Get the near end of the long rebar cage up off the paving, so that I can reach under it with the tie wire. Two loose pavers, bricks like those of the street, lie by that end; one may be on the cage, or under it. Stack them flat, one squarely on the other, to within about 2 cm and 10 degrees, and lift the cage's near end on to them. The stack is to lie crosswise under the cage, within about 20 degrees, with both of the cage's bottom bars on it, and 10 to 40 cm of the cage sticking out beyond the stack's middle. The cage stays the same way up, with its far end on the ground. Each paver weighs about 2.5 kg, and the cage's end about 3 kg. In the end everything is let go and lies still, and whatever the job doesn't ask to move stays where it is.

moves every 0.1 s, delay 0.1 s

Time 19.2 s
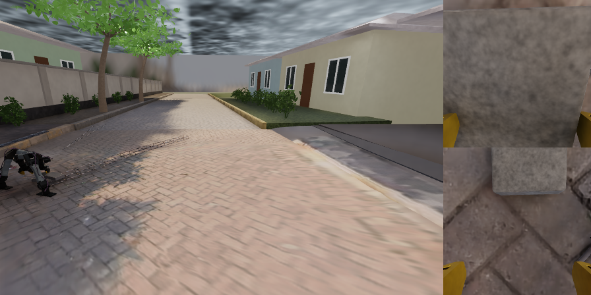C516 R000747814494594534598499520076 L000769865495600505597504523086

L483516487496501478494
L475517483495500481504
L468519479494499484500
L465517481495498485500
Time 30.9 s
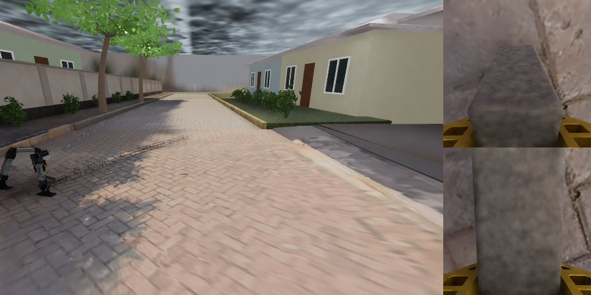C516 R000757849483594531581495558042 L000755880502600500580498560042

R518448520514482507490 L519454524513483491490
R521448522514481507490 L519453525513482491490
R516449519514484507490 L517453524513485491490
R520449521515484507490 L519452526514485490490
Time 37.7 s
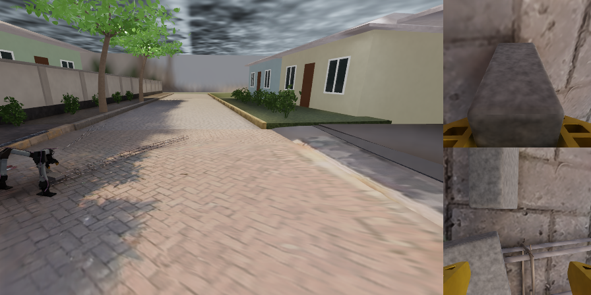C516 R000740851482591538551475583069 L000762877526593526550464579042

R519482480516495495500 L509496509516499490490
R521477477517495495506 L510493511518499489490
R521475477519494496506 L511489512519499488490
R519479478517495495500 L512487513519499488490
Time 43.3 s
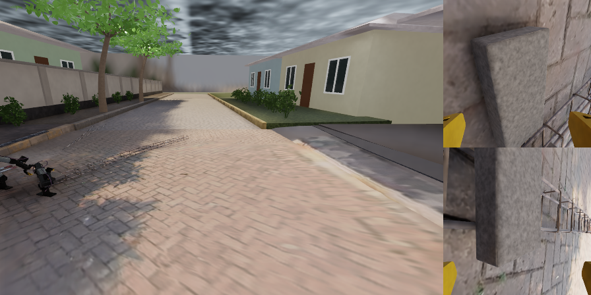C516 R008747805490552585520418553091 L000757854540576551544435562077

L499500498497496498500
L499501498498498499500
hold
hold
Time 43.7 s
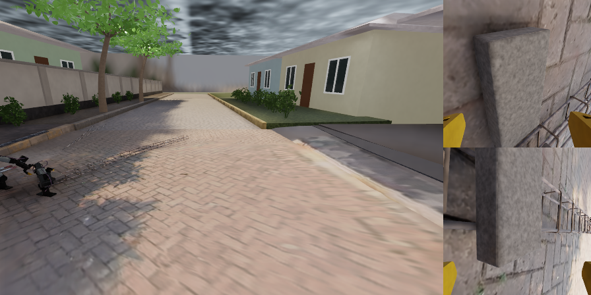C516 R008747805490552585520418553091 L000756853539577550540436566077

hold
hold
L501499501506510507500
L501499501511519513500
L501499501520535524500
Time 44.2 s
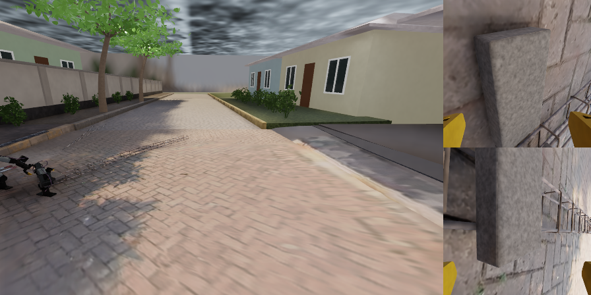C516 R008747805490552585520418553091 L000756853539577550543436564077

L501499501527548533500
L501499501531556539500
L501499501534560542500
L501499501532558541500
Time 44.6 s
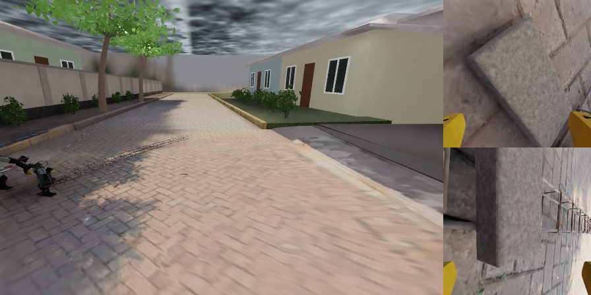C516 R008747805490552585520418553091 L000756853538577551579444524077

L501499501531555539500
L505498500526542531500
L509496498522531523500
L516495493520525518500
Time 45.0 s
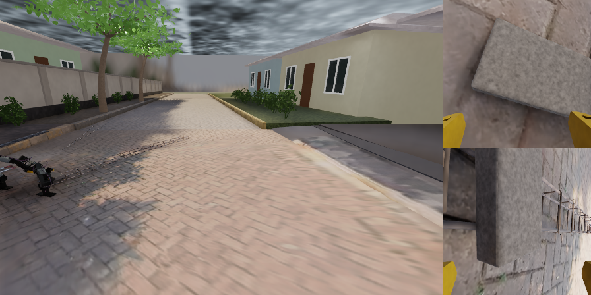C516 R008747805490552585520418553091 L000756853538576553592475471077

L520494491519522515500
L523495489519521513500
L522496490519520513500
L522497490520519512500
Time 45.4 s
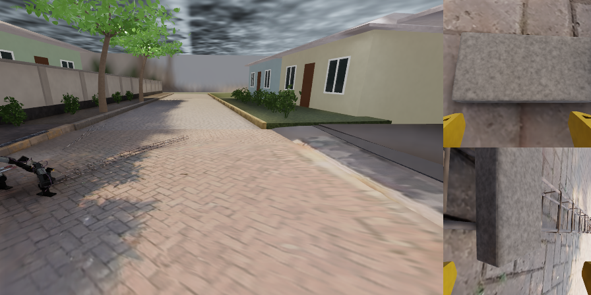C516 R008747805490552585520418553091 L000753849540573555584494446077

L521498490520519512500
L521498490520518512505
L521499491520518513505
L522500491520518513500
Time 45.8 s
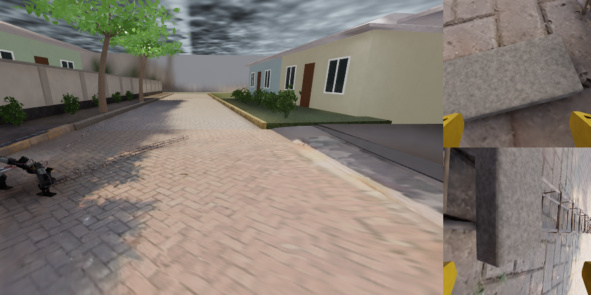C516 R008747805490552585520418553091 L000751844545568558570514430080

L522502491520518513500
L523502491520518513500
L524501491520518513500
L524500490520518513500
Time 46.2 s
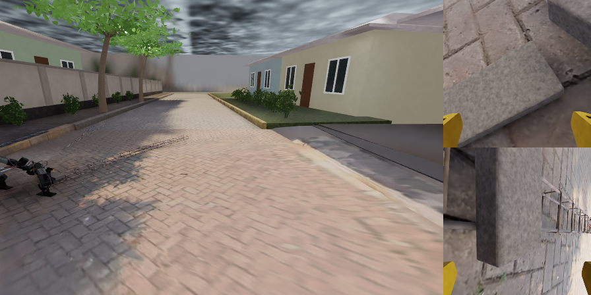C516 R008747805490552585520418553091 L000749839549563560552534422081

L525499490520519513500
L527495491521519512505
L529493491521519511505
L531490491521519510500
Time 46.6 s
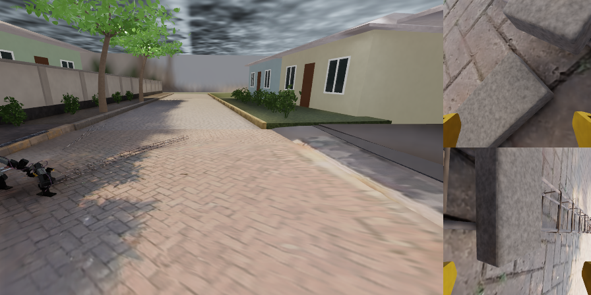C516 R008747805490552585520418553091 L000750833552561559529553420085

L532488491520519509500
L532488491520519509500
L531490491519518508500
L524492494515513506500
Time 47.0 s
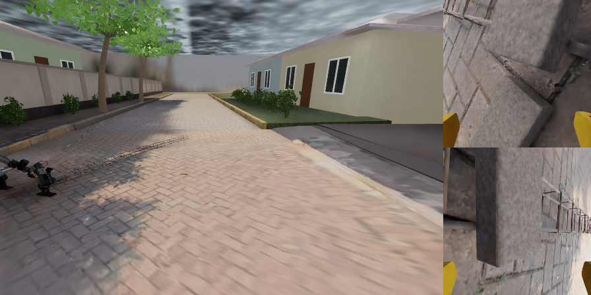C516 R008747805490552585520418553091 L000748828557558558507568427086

L521493495513512505500
L519493496512511504500
L520494496512510504500
L518495496510509503500
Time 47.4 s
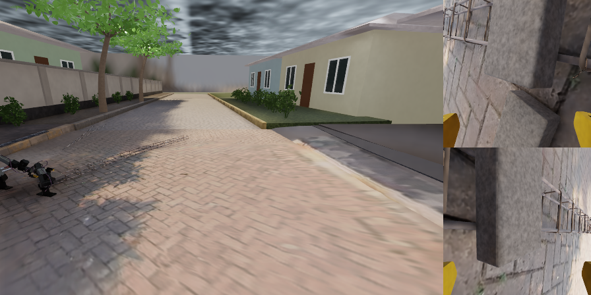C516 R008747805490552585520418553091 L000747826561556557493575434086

L515496498508507502500
L514496498507506501500
L515496498507506501500
L516497497507506502500
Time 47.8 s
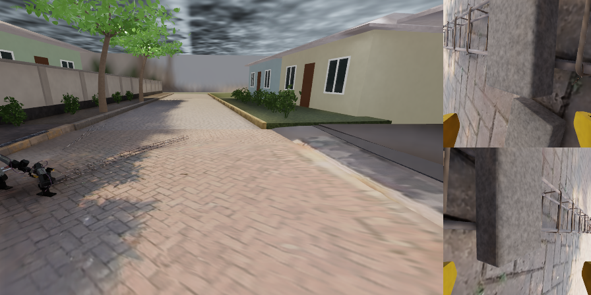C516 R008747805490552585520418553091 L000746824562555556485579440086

L515497497507506501500
L513497499505504500500
L510498500504503499500
L509498501503502499500
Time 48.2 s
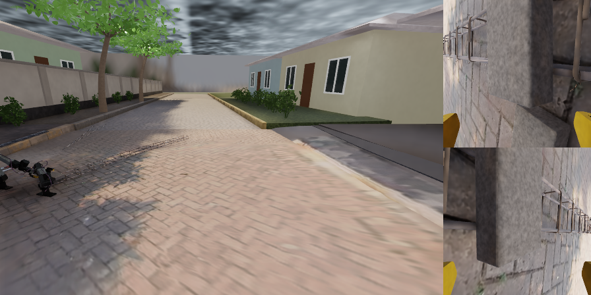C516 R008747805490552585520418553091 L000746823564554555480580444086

L508498501502501499500
L508498501
L508499501
L506500501
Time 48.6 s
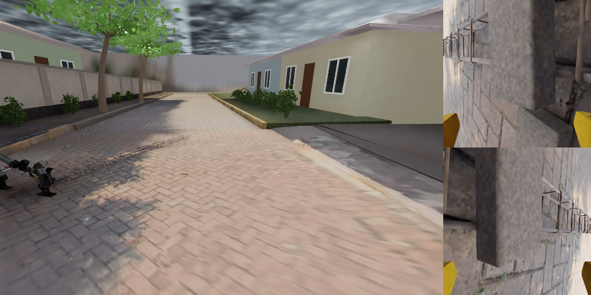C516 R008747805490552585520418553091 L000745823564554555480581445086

L504499501
L502498501
L501498501
hold
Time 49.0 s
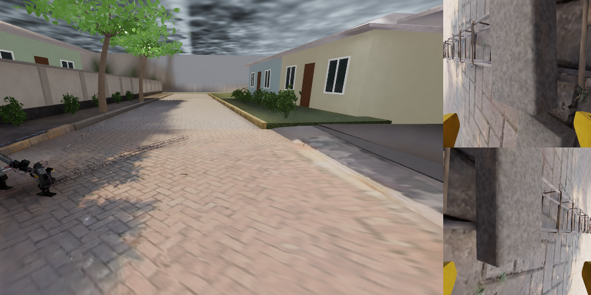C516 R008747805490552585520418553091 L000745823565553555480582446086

hold
hold
R497506507501495501500 L504504504501501498506
R494511514503491502500 L509508507501501495506
R496518521505492502500 L511517514501502496500
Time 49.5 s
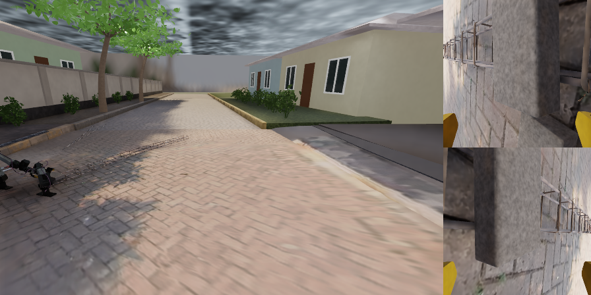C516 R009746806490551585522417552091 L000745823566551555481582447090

R494525524504491501500 L509527519
R494522527504492500500 L505533523
R496518530505493501500 L506534522498502502500
R495519528503494500500 L506530518498502502500
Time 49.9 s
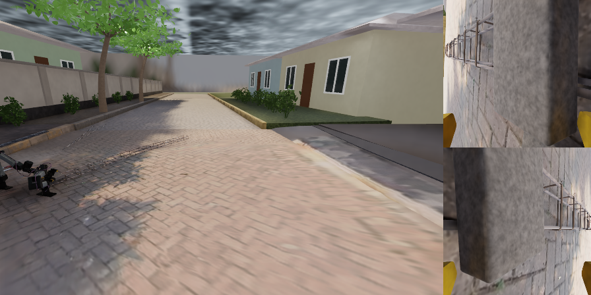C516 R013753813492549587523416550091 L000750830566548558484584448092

R495520524502495500500 L506527516498502502500
R500500500500500500500 L500500500500500500500
R500500500500500500500 L500500500500500500500
R500494499 L498498498
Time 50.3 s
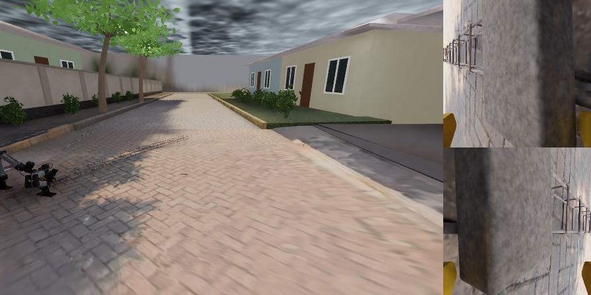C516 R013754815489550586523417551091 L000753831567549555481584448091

L497498499
L497498499
L497499499
R500502499 L497499499
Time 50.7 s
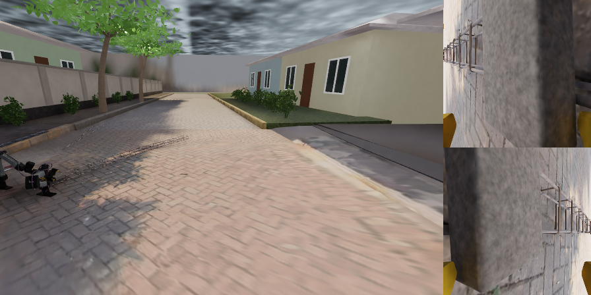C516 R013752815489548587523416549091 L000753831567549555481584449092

R500503499 L497499499
R500503499 L497499499
R500503500 L497499499
R500502500 L497499499
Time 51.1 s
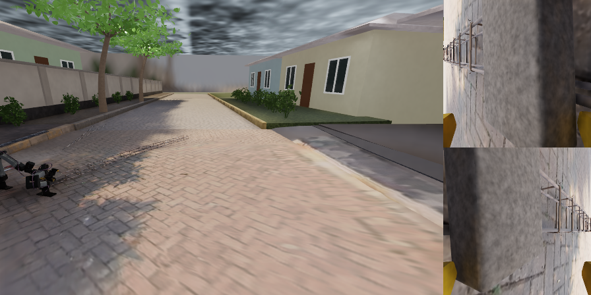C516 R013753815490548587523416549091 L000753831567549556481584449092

L497499499
L498499499
hold
hold
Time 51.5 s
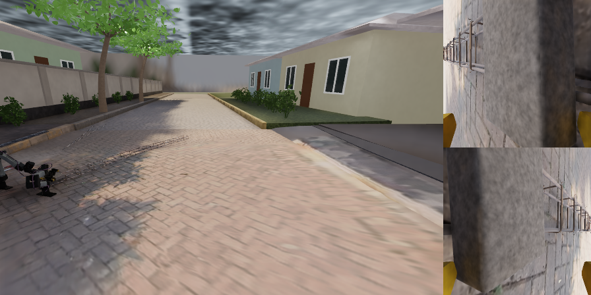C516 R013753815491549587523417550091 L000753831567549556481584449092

hold
hold
hold
R501509493497500498500 L490502498498499501500
R502518486495501497500 L479504495497499502500
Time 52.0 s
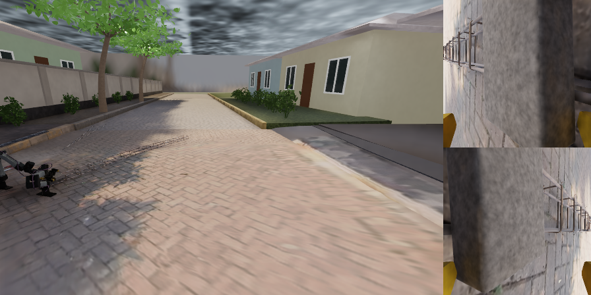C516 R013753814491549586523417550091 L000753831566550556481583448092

R498520485497500498500 L479508494
R496521486499499499500 L481516493499500502500
R498522495499498499500 L489524497499501504500
R500520502499498499500 L494525502499501503500
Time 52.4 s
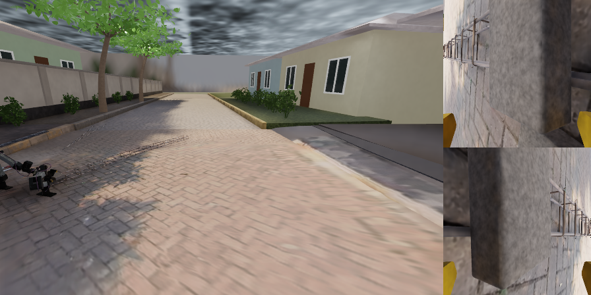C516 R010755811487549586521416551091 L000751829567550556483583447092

R504518509499499499500 L502520508
R503517514500499499500 L506521512500501502500
R502518516499498499500 L507524515500500503500
R500516515499497499500 L508520517
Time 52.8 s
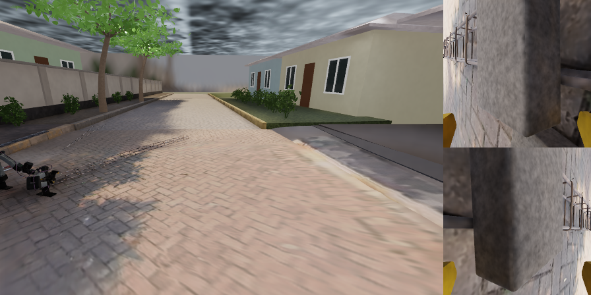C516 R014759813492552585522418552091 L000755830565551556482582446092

R498511513500497500500 L510512514
R496506512502496500500 L513505512
R495504511503496501500 L515501511501503499500
R496503511503496501500 L515502510501503499500
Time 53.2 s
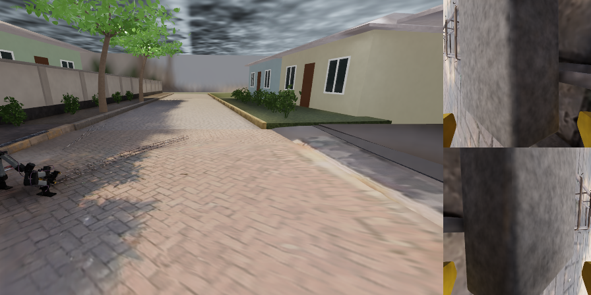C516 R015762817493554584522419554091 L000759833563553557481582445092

R496503509503496501500 L513504509
R495503509502496500500 L511506509
R495501509502496500500 L511505509
R496501508502497500500 L510504509
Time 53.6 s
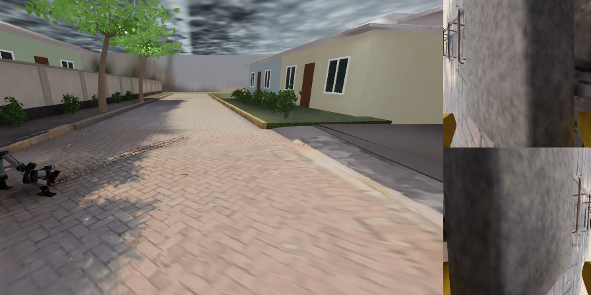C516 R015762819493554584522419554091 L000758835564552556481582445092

R497498506503497501500 L508504507
R496495505504497501500 L506506506
R496496504504497501500 L505507506
R496496503504497501500 L505507506
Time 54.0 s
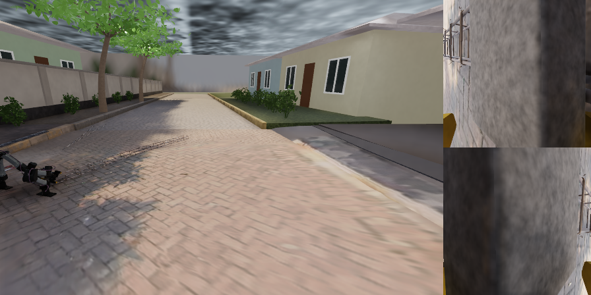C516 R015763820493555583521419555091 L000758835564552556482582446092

R496497503503497501500 L505507506
R497499502502497500500 L504505504
L504501502
R499502500 L503498500
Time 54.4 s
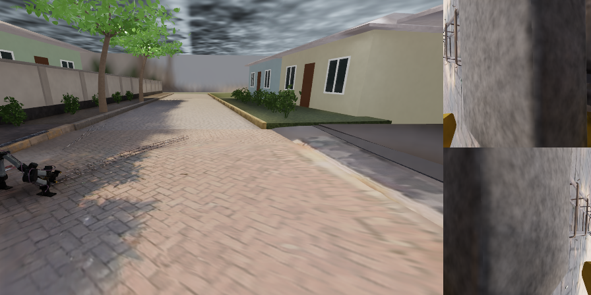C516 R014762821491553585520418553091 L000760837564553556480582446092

R499502500 L502498500
R500502499
R501502499
R501502499
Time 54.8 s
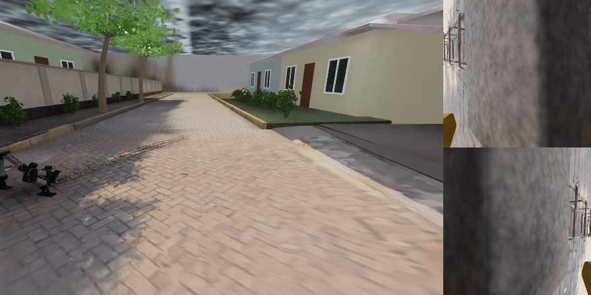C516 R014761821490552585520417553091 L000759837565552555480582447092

R501502499
R501502499
R501502499
R501502499
R501502499
R501496502501501501500 L501495503500499499500
R501489506502500501500 L504489505500500498500
R500482509505501502500 L507481506501499495500
R498474512509501503500 L510473507502499491500
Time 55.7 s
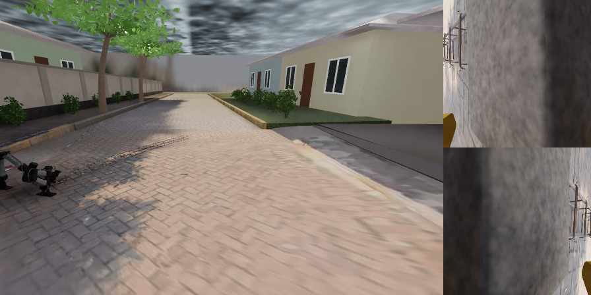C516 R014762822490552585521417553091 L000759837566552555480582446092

R496466514512500504500 L513464508504498487500
R495458516515500505500 L516455509505498484500
R494452518517500505500 L518448510505498481500
R494447519518500506500 L520441510506498479500
R494446519517500506500 L519439509506498479500
R494445518517500505500 L519438509505498480500
R494443517516500505500 L518436509505498480495
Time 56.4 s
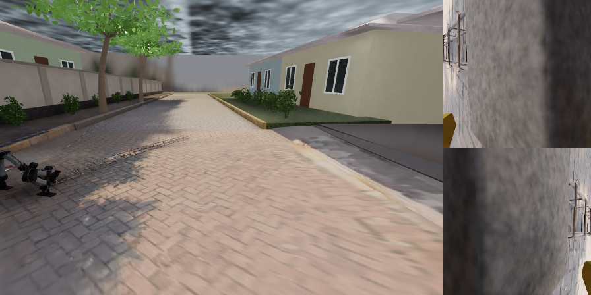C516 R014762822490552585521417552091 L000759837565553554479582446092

R495441516516500505500 L517434509505498481495
R496441516514500505492 L515431510505498480492
R497441516513501504492 L514428512506497480494
R497443516514501505489 L514430512506497480490
